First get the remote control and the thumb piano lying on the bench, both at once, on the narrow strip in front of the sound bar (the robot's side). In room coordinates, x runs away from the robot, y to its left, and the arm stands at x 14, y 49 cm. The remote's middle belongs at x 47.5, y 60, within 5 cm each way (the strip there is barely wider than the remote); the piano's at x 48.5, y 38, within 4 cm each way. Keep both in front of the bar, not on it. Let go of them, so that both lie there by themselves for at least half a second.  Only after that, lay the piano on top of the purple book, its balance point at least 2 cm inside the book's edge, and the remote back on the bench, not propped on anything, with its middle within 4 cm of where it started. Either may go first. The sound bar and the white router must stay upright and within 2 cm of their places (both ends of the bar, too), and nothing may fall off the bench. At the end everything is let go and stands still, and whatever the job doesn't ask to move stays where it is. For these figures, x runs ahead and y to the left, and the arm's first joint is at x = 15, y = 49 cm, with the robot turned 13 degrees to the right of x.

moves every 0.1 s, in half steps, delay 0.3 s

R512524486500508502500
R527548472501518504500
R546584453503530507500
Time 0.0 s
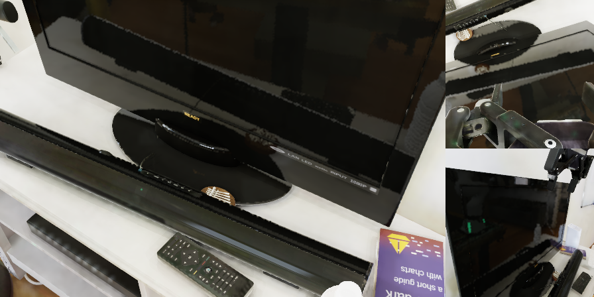C547 R442565411514597521431494572088e380491290

R561608439505538507500
R568622430505544507500
R567628426507546509500
R567626428507548509500
R567626428507548509500
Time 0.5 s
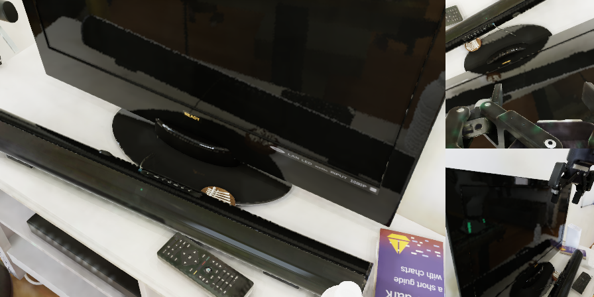C547 R449579404514597518444493583088e380491292

R566624430507548509500
R566624430507548509500
R568626432507548509495
R568628432507548509495
R568628432507548509495
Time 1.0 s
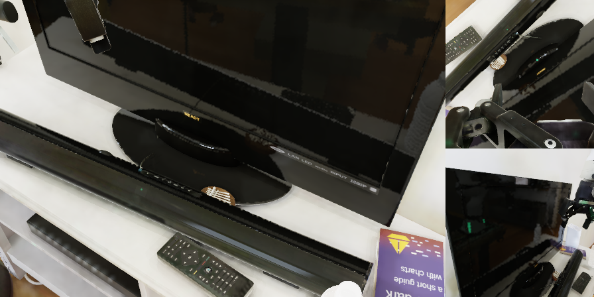C547 R460601391514598516468489594088e382489298

R570630431504548511500
R570632431504548511500
R572634431504548511500
R572636431502548511500
R576638432500546510500
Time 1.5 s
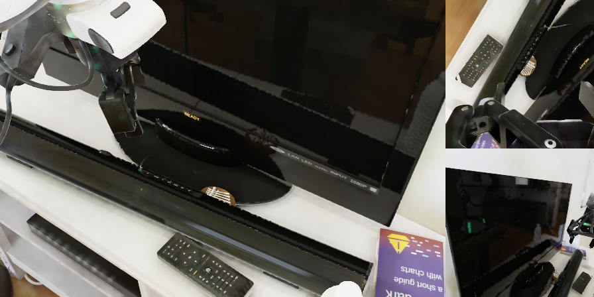C547 R474625377513598515500484599082e400486313

R580638436501542508500
R583640439501542508500e689582596
R585646437501542508500e707600563
R586654431500544510500e724620519
R580648436500542510500
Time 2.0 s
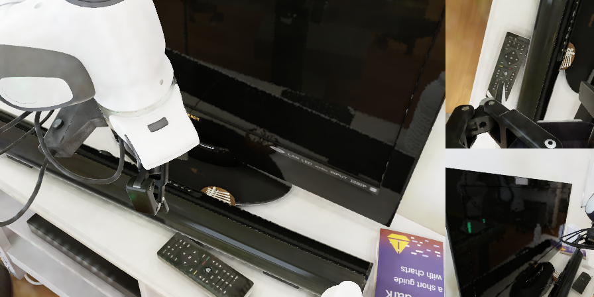C547 R484647364511598514531483593082e427491328

R572634445503536509500
R557606463503528507500
R546580477503522505500e594584471
R530548491502514502500e549552496
R516522501500506498500e517526517
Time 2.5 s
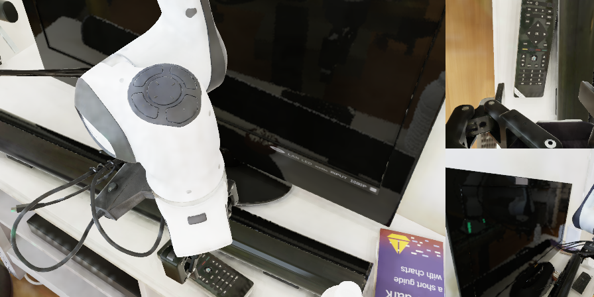C547 R497670351509599512555485582082e456506329

R507504507e499508530
R501494506e492498535
R488492496e488496538
R486490488e487494540
R490486484e487494542
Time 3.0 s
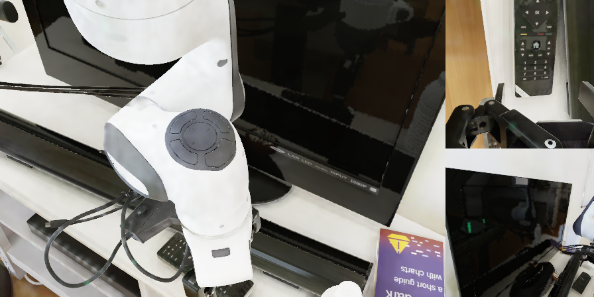C547 R502677351509599513559484579082e467515322

R494484485e487494544
R498482488e487494544
R498482488e486494546
R496484489e486496546
R495488493e490500547
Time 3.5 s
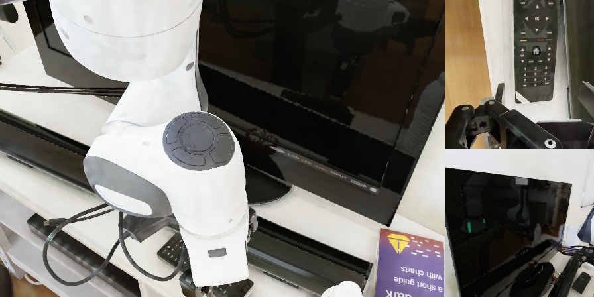C547 R501678351508599513560484579082e467515322

R494492497e496506546
R496498499e501510545
Re505516543
R502504500e507518542
R502504498e510520540
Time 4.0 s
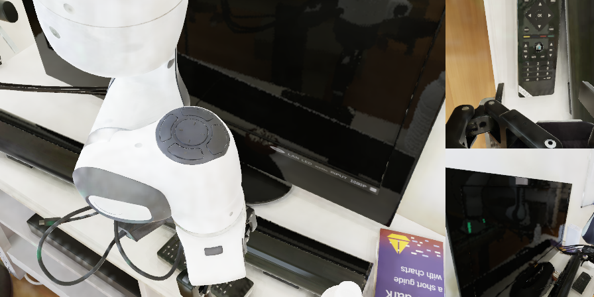C547 R500675350509599512560485579082e465512322

Re510520540
Re508518540
Re508518540
Re508518538
Re508518536
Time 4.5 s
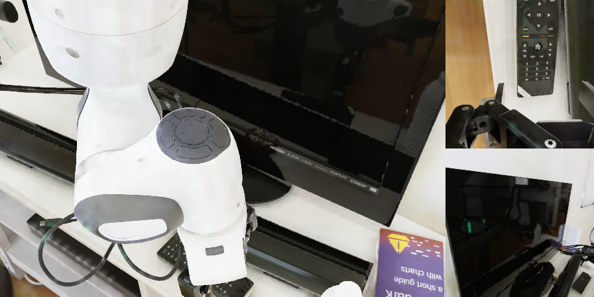C547 R501676350510599512559484579082e464512323

R501504496e511520534
R501506492e511520530
R504512490e512520524
R505516493
R506520499
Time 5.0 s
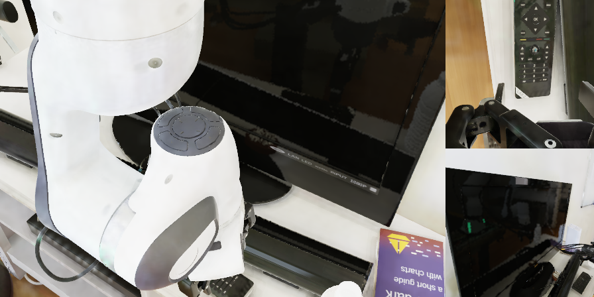C547 R500674351510599513559484579082e464512325

R502522500
R500522498
R501522496
R503518496
R502514498
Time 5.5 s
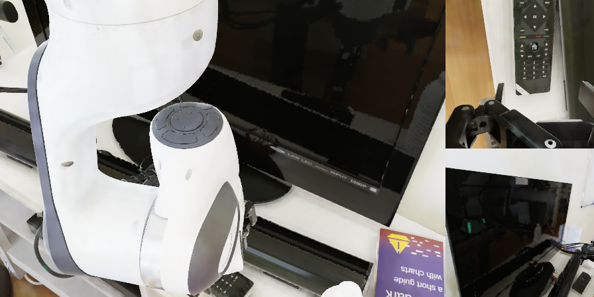C547 R500674350510599512560485578082e464513327

R502506500
hold
hold
R500494500
R498496500
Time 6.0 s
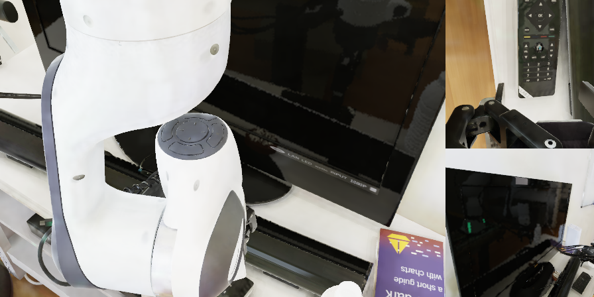C547 R500677350509599512559485579082e466515327

R498496500
R498500502e500500500
R496506501e502506511
R493508503
R489514504
R487520504
R489520502
R490522500
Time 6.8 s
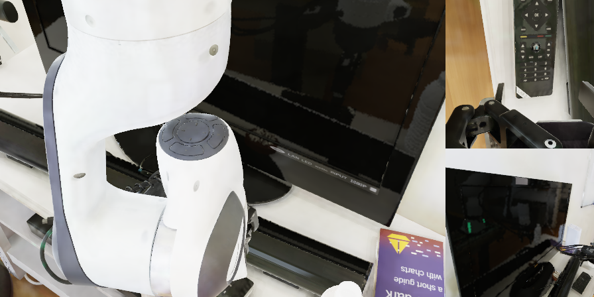C547 R501677351510599513560484578082e466516329

R490522500
R494520499
R494522501
R494522501
R496520499
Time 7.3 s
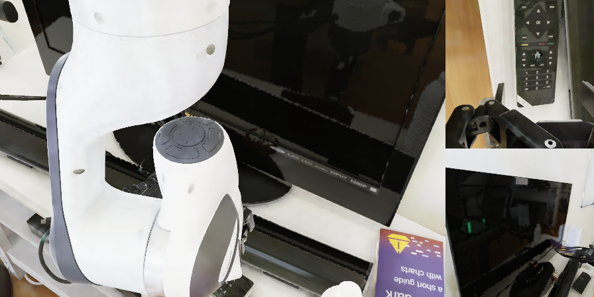C547 R499679352509599513561484578082e466518333

R498522500
R498524498
R500524498
R503526496
R505526497e513522508
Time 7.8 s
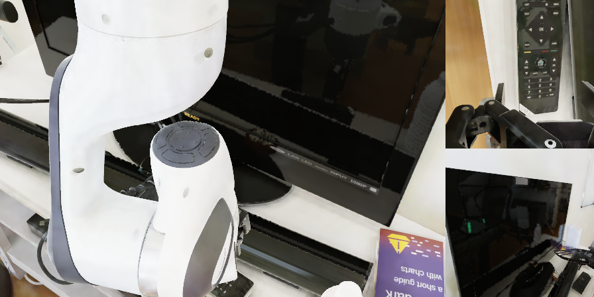C547 R498682353509599513561485578082e467520337

R505524497e512520504
R505526497
R500526500
R498524500
R500526500
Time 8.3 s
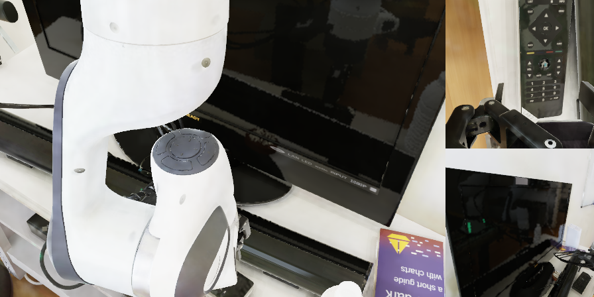C547 R498685352509599512561485578082e468523339

R500528502
R502524502
R502524502
R502522500
R502518500e508514499
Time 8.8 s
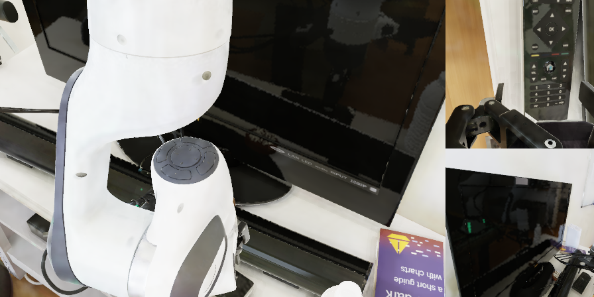C547 R498688352509599513561485578082e470526340

R502514500e507510497
R500510500
R498508502
R498506502
R498504502
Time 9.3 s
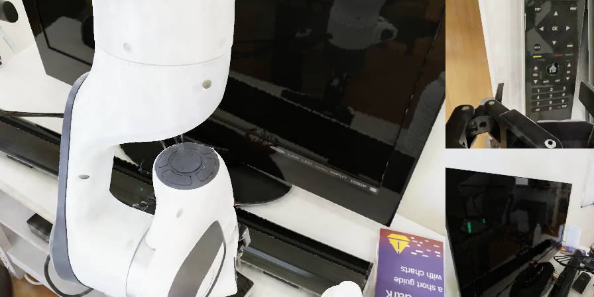C547 R499690352509599512560485578082e470528340

R498502502500498502460
R498500502500498502460
R498500500500498502460e500500500
R501500494498500500460e497500504
R501500492496500499460
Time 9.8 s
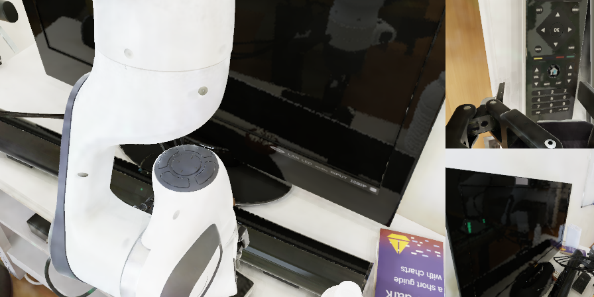C547 R498691353509599513560484579070e471528340

R502500490496500501460
R502500490496500501460
R502500490496500501460
R499500492
R499500494
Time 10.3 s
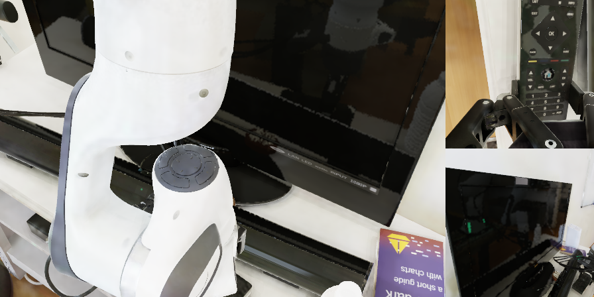C547 R498690353509599513559484579055e471528339

R499500496
R499500496
R496494497
R496488497
R496484497
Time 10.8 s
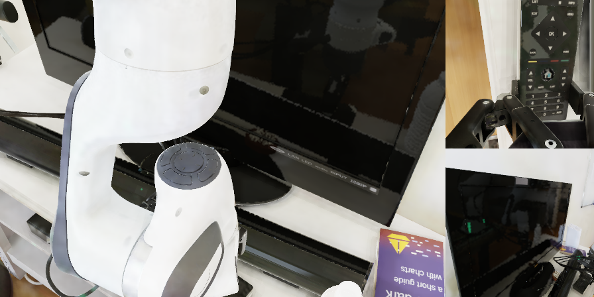C547 R498690352509599512559485579055e471528339

R496478499
R495472503
R495466505
R495462507506502499490
R492460509506504499490
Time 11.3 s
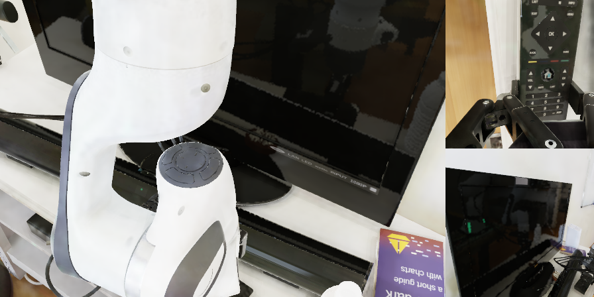C547 R498690350508599510559487580055e470527338

R492460511506504499490
R490460511506502499490
R490462513506502499490
R492468513506502499490
R492474513506502499490
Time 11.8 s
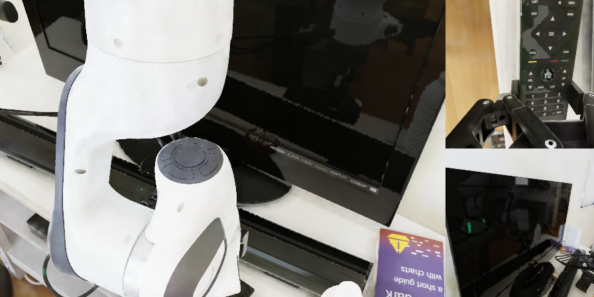C547 R499687349508599510559487580055e469524336

R493478515
R493482515
R493482515
R493482515
R495484515
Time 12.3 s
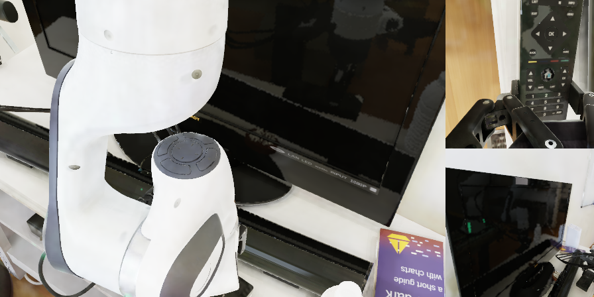C547 R498685349509599510559487580055e468521335

R496488513
R499492508
R499498504
hold
hold
R502504502
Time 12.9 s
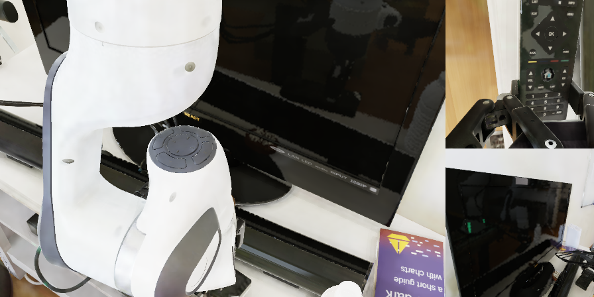C547 R497682351509599512559485579055e467520335

R502504502
R500504502
R500504502
R500504500
R500506500
R500506500
R500504500
R502504500
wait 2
R504502501
R504502501
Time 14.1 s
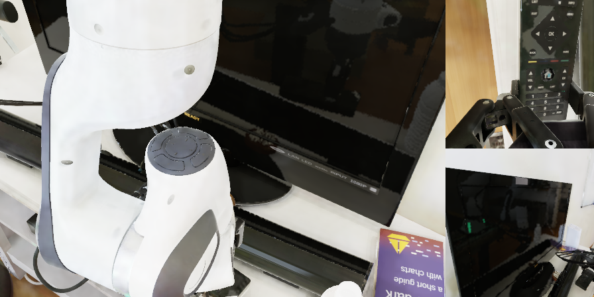C547 R497682351509599513559484579055e467519335

R486478510
R468452519
R429446539498496502490
R391442557496494501490
R363450568493492503490
R350462570492494501490
R347472570492494501490
R352478563492494501490e386466587
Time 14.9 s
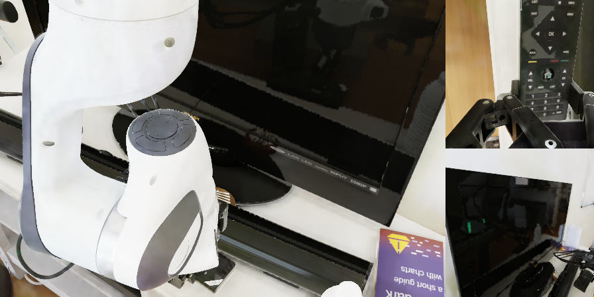C547 R486678359507599514556485582055e460516342

R357480557492494499490e389468571
R363480556492494499490
R363478556494490499490
R365478557494488499490
R381496547494492499490
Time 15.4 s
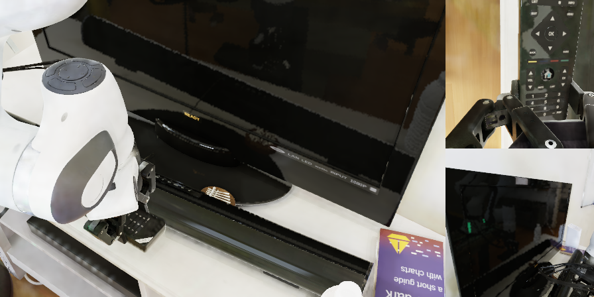C547 R458677375504599510551489585055e442513360

R396512540494494499490
R436528520494498499490
R469544503494502499490
R497538493494504497490
R508528491496504497490
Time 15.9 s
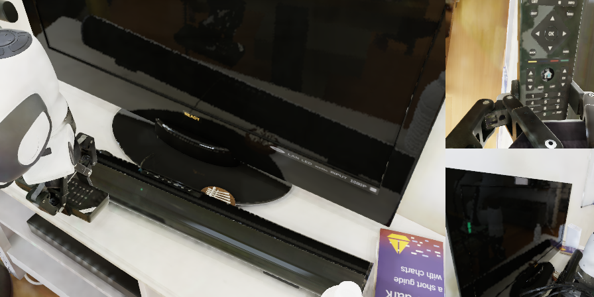C547 R434678387502599510544490589055e427513370

R507516493
R507506495
R507500497
R505498495
R503498496
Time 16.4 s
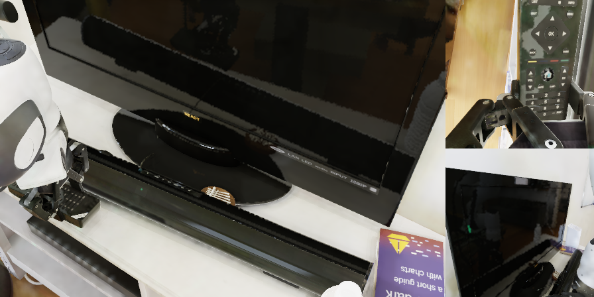C547 R433683386502600508544492590055e426517374

R501498496
R498498498
R496498497
R496498497
R497498495
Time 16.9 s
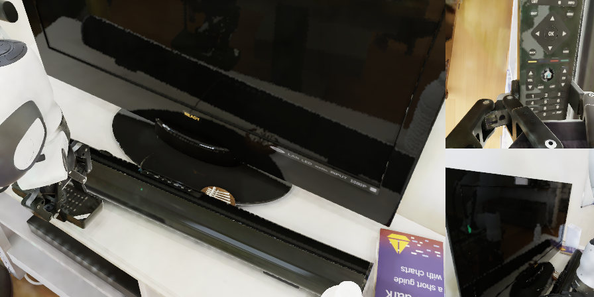C547 R434683386503600508546492589055e425517374

R499498496
R501498496
hold
hold
hold
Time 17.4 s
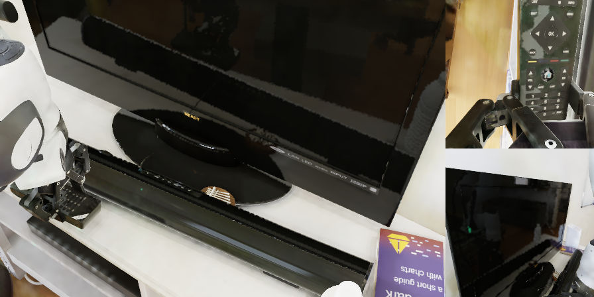C547 R434683386503600507545492589055e425518375

hold
R504510503
R506520503502500498490
R505528505
R505534505
R503536505
R503536507
R503536509
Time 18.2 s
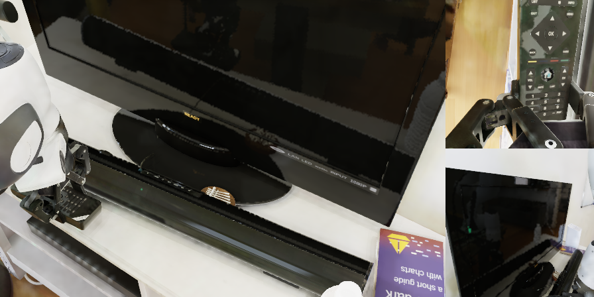C547 R434684385504600508545491589055e425519376

R501530508
R501528508
R499526508
R499522508
R499520508
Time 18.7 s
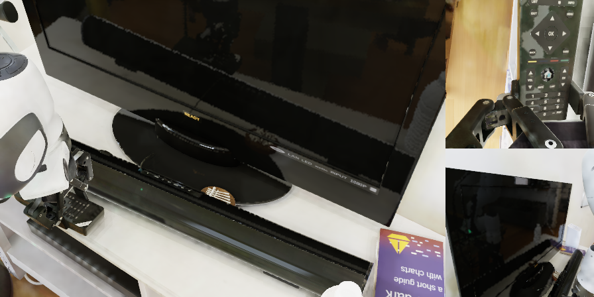C547 R434688385504600508545491589055e426523378

R499516508
R499514508
R499514508502500500514
R497512508502500500508
R497512506502500500508
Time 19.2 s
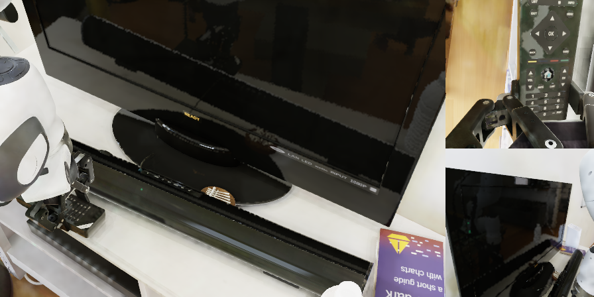C547 R435689385504600508545491589055e426525379

R497510504
R500506502
hold
hold
hold
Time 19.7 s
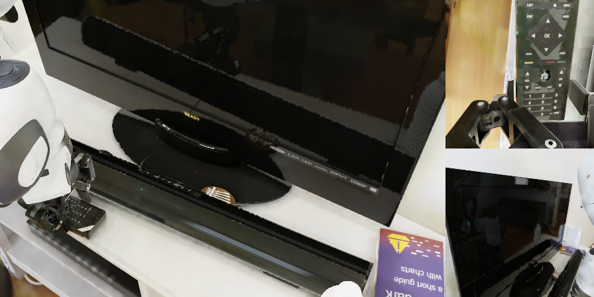C547 R434690386504600509545490589063e426526380

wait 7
R500492498
R499484496
R497474493
R497466491
R495448491
R495430491
R500398490
R502374486
R515370484496498499500
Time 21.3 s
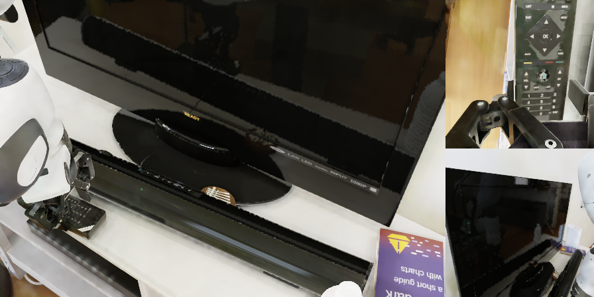C547 R434688387504599510545489589063e425523377

R523376484496494499500
R531400483494476499507
R535422482494460501507
R547444484492450501512
R559460484492446499506
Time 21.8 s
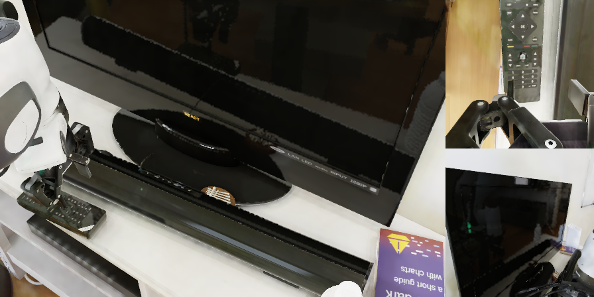C547 R438671389506599511543488590063e424508365

R573472488492444497511
R578480493493444495506
R582486497493444495512
R581488501493442495507
R581490501492442497505
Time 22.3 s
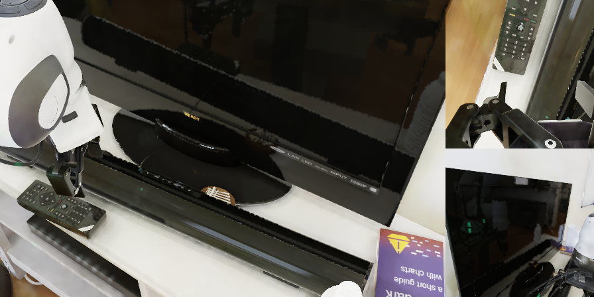C547 R446666388503599510515490598079e429500354

R583492500493442495500
R585494498493442495500
R585498498491442494500
R581500499491442494500
R581502499490440496500
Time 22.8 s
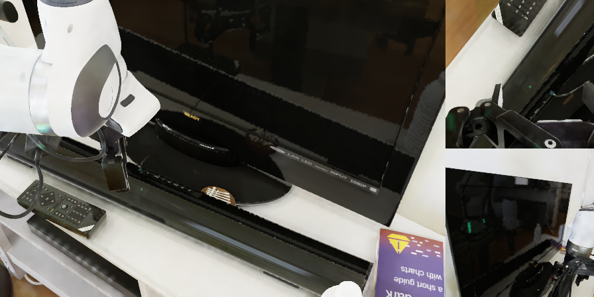C547 R461664390503600509477492597088e441501345

R581504499492440497500
R583506500492440497500
R584510498493442495500
R584512498491442494500
R584514498491442494500
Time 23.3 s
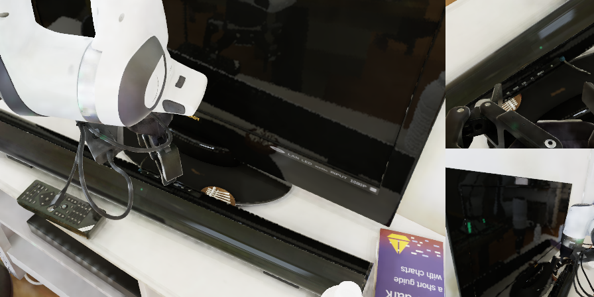C547 R476663392502600508444495583088e449503338

R584514498490442496500
R580514495492444497500
R576514494492448497500
R554512491492464497500e526520488
R534508489492478497500
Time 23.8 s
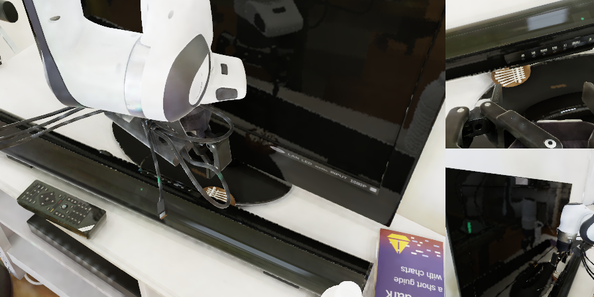C547 R489665394502600507419498559088e457508333

R516504487492488497500
R509502483492492497500
R509500483492494497500
R509498483492494497500
R509498485494496497500
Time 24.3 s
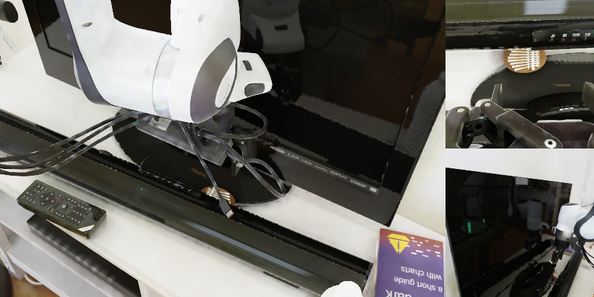C547 R495666395502600507412498548088e461511332

R508496487
R508496491
R505496493
R503496494
R501496496
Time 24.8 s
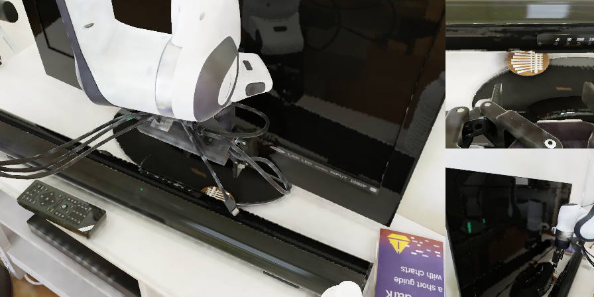C547 R496667394503600505411500545088e461511332

R501496496
R498496498
R498496498
R496498497
R496500497
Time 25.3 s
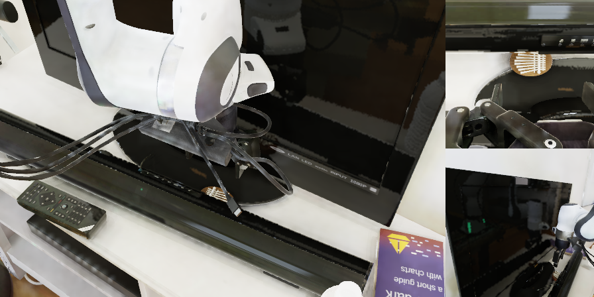C547 R497666393503600504411501545088e461511332

R494500497
R494500497
hold
hold
hold
hold
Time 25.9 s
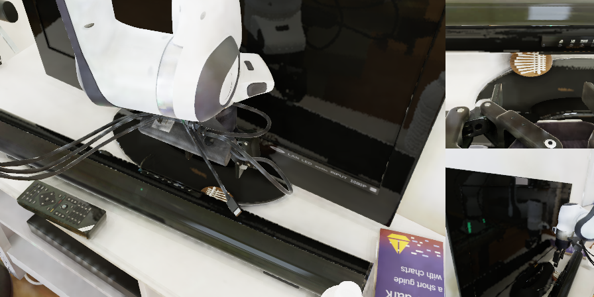C547 R496666393503600504411501545088e461510332

hold
R502530500500504500500
R504558499
R504586503502506500500
R504608515504506503500
R505602521506506503500
R506596525506504503500
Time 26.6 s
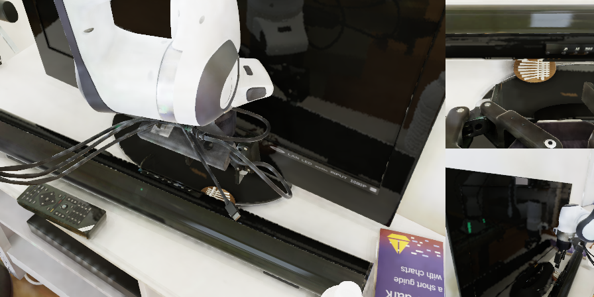C547 R496669390504600502411503546088e462512334

R506586525506504501500
R508576524
R507570521
R505558521
R505548519
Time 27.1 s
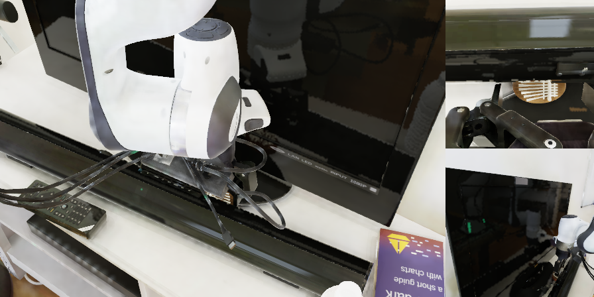C547 R496683390503600502412502547088e467521339

R503536519
R503528517
R503522517
R502522514
R500522514
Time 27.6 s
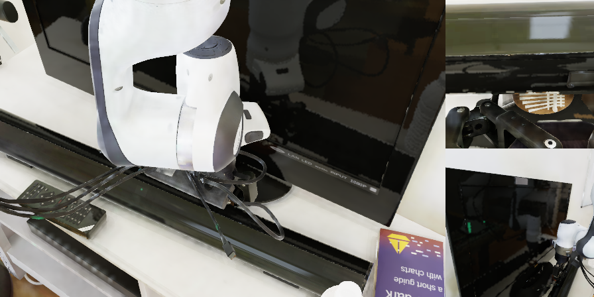C547 R497688390503600502412502547088e469526342

R498520512
R499516508502500502460
R501508506500500502460
R501502504500500500460
R502496502500500500460
